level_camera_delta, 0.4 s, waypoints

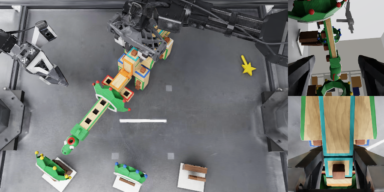R -19 652 314, -7 99 -10, 82 0 -58, 31. L -231 680 252, 82 -6 -57, -8 -100 -1, 56. Camera 806, 0 96 29, 100 0 0

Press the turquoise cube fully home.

R484501487502500499469 L500500500500500500501
